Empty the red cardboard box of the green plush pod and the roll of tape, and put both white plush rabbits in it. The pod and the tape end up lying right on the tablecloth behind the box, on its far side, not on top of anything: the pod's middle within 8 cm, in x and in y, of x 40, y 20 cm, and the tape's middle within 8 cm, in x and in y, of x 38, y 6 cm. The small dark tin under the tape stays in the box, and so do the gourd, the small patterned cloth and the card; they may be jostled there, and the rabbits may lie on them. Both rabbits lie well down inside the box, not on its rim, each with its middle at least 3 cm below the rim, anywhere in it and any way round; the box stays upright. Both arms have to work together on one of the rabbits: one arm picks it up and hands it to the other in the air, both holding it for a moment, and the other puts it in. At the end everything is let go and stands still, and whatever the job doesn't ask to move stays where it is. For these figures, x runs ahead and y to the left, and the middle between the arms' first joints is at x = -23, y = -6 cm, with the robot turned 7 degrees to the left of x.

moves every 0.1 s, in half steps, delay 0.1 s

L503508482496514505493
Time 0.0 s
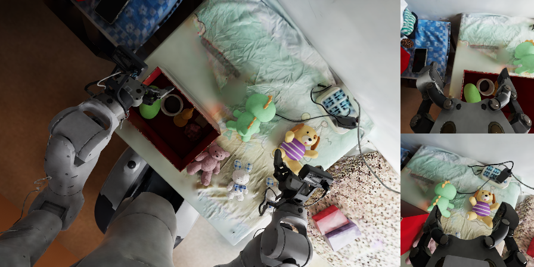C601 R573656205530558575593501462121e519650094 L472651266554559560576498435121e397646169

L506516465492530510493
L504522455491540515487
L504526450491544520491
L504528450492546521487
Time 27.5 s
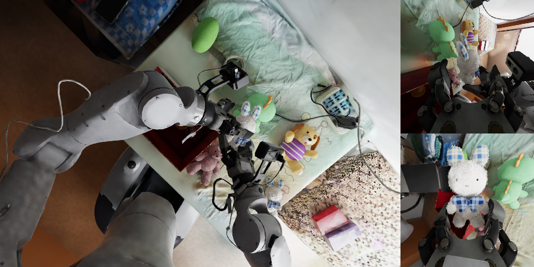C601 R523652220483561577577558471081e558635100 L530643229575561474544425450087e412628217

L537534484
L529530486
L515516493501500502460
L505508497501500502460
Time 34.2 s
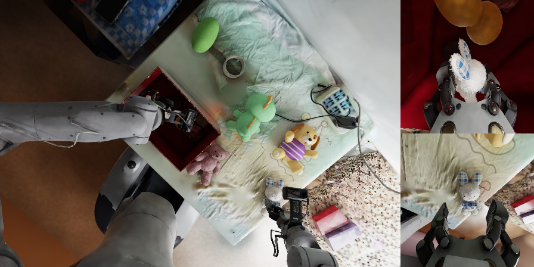C601 R570682154500599517599503484091e574590070 L469695233510600501467505406058e388606230

L498506497498502501520
L498506497498502501505
L499504498
hold
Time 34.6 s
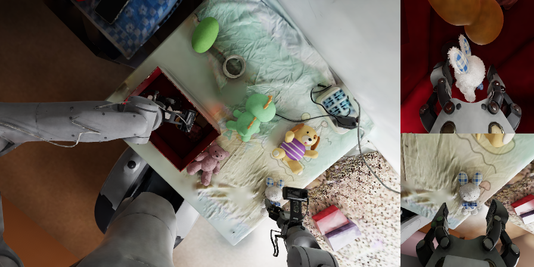C601 R570682154500599517599503484091e573592070 L469696232509600501467504406078e387606230

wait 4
R503538501499498498500 L499466506496498490500
R504574502496496498500 L500430514490496480500
R490586504 L496392531491492470500
R491574508498502504500 L492376536490490466500
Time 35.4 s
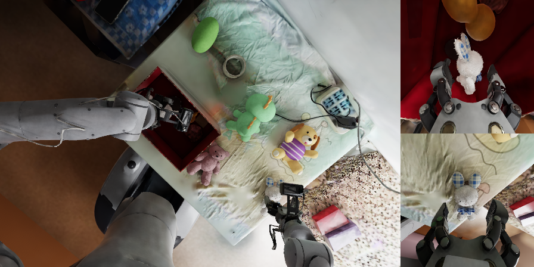C601 R572693154501599515599501486091e570602070 L469684234521598495469502405078e379600229

R496554505 L473376543490490461500
R493538504 L460384549490488459500
R497520502500500500460 L441408564494484464500
R497512502500500500460 L433428573494484468500
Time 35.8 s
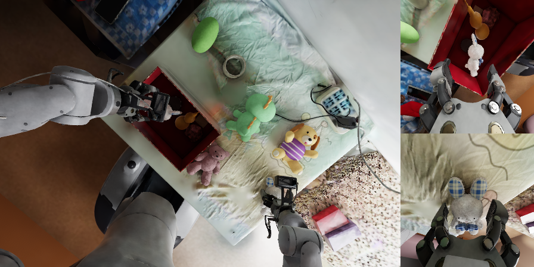C601 R572701154501599514599501486079e567610072 L462661243549587490476502403078e362587222

R498504501500500500460 L439454567493486478500
R497502499500500500460 L450470560495486484500
R497502499500500500460 L476486529497492492500
R497502499500500500460 L490498514
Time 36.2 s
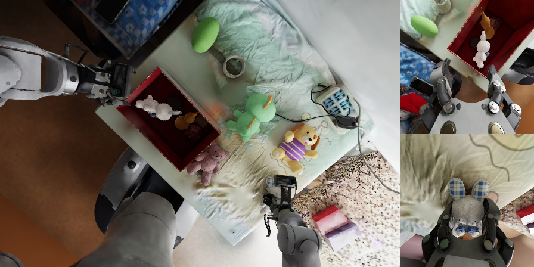C601 R572702154501599514599501486062e567611072 L452654254560580491484501401078e355580216

R497502499500500500460 L500500500
hold
R488460510506496501490
R478418521513494501490
R463390542518490503490
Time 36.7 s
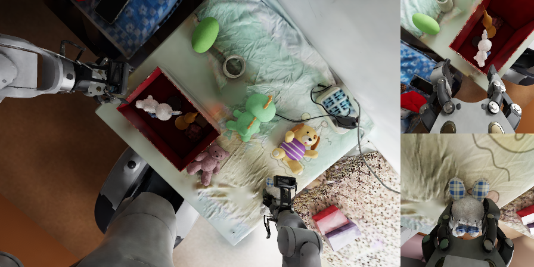C601 R569694157500598519599503487062e568608071 L452655254560580491484501401078e354580216

R447388550518488503490
R429398567519486504490
R419408578519484504490
R406420591520486506490
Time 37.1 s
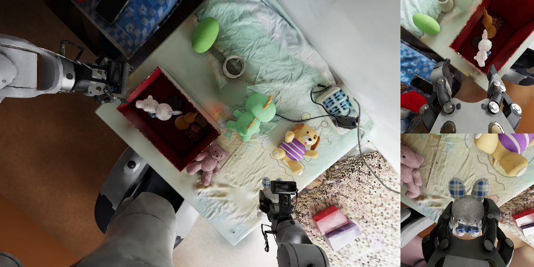C601 R557674169495595529600506496062e570606074 L452654254560580491484501401078e354580216

R396428594520488506490
R386440596518488505490
R380446595518488505490
R373454595518486505490e491552620
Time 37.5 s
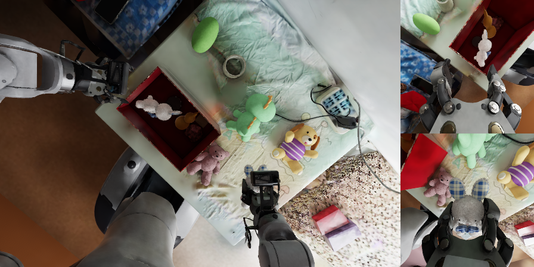C601 R537663186491592539600508504062e567621089 L452654254560580491484501401078e354580216

R372462593517488504490e491536624
R376472588517490501490
R372476586520492502490
R367486582522492500490
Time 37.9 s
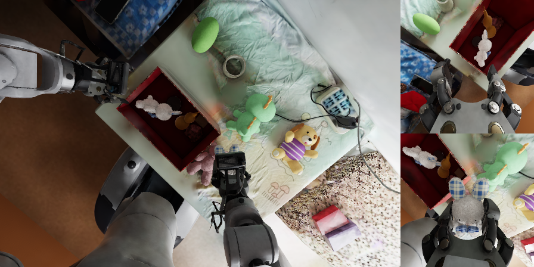C601 R514658204488586550599508509062e562629112 L452654254560580491484501401078e354580216

R366492580522494500490e453514608
R380496569519496500490e455506593
R400498559518496495490
R422500542515498498490
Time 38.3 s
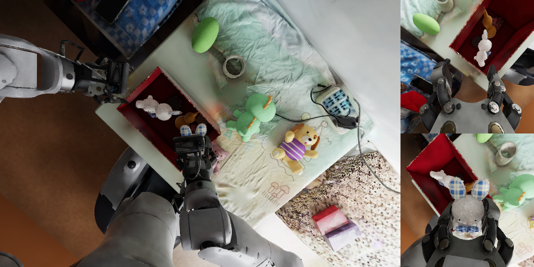C601 R492656219489578562599505512062e554633128 L452654254560580491484501401078e354580216

R442502528510498501490
R471502514
R488502503
R496502498
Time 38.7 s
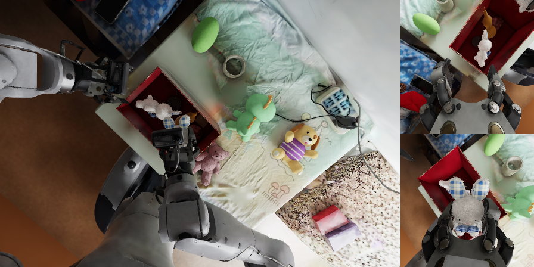C601 R484656223488575565599504513062e548635133 L452654254560580491484501401078e354580216

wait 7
R500540512501502497490
R500578522
R499608506495504496490
R499610491496506498490
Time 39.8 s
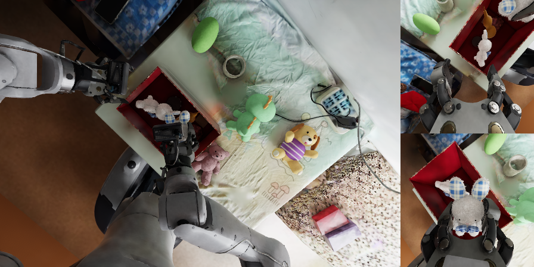C601 R484668226491574566599502511062e545638130 L452654254560580491484501401078e354580216

R498592485e463536450
R501576483496502498490e466532453
R501552487
R499538491
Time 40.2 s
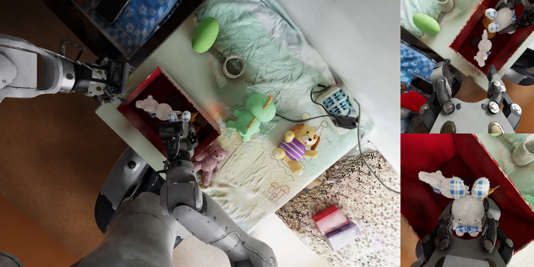C601 R484683223493575566600501509062e540643123 L452654254560580491484501401078e354580216

R502520496499500498517
R503514498499500498517
R502506499499500498515e490506492
R502506499e490506492
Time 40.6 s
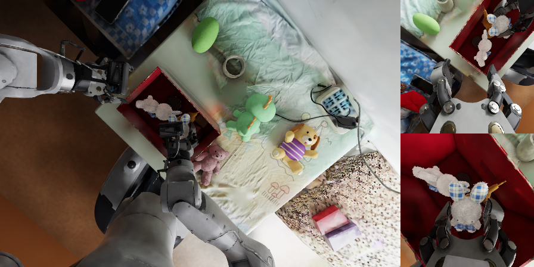C601 R484685223494575566600500510078e539644121 L452654254560580491484501401078e354580216

hold
hold
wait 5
R512460497496500500500
R523422495491502501500
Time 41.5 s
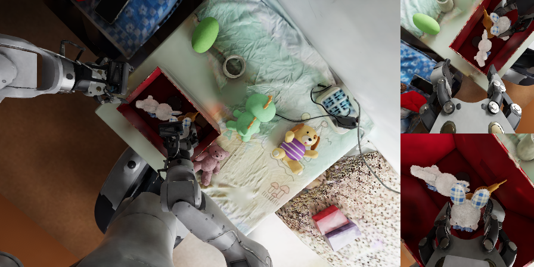C601 R484685221493578563600501510078e540644122 L452654254560580491484501401078e354580216

R548384498494500502500
R566378491492498503500
R593394482493506500500
R609414474495516496500
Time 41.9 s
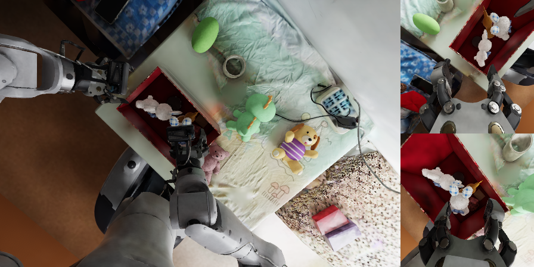C601 R496664218492582556600503508078e549637126 L452654254560580491484501401078e354580216

R598444471495518496500
R578460477497516495500
R546478487498508494500
R522490498
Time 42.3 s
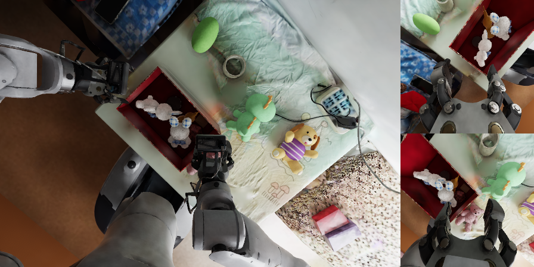C601 R511656213500584554600501498078e560629125 L452654254560580491484501401078e354580216

R503498498
hold
hold
hold
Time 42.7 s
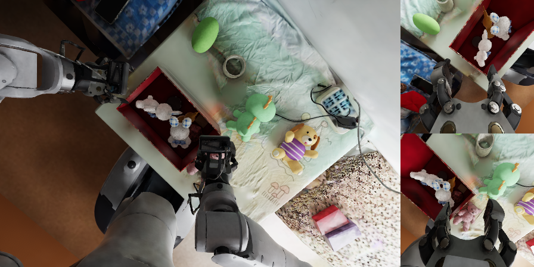C601 R511656213500584554600501498078e562627125 L452654254560580491484501401078e354580216

hold
hold
hold
hold
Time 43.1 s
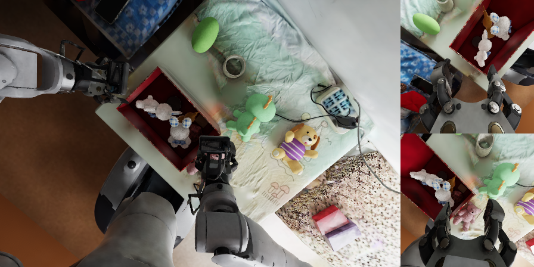C601 R511655213500584554600501498078e562627125 L452654254560580491484501401078e354580216

hold
hold
hold
hold
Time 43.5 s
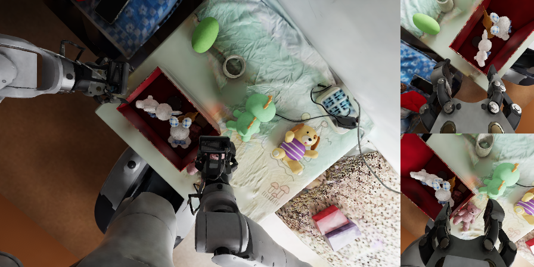C601 R511655213500584554600501498078e562627125 L452654254560580491484501401078e354580216

hold
hold
hold
hold
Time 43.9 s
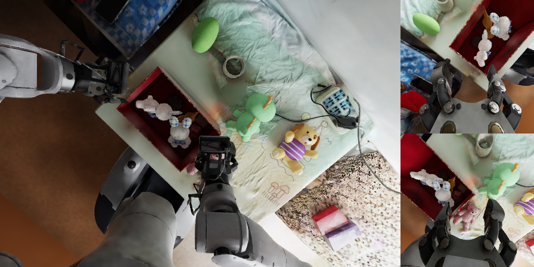C601 R511655213500584554600501498078e562627125 L452654254560580491484501401078e354580216

done
